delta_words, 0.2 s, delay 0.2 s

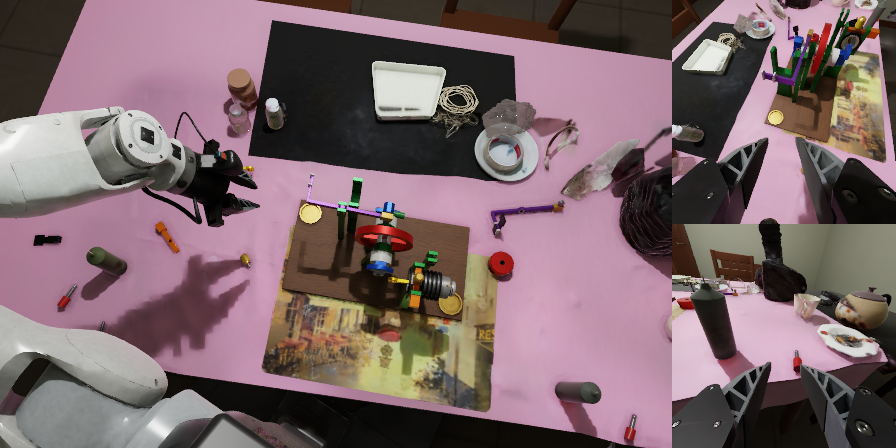R 515 913 -131, 43 39 81, 90 -10 -42, 34. L -154 755 313, 54 84 7, 12 0 -99, 33. Camera 960, 0 95 33, 100 0 0

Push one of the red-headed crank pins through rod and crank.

R right 16 down 9 away 1 tipnear 2 cw 3 tipleft 5 close 1 L right 0 open 1
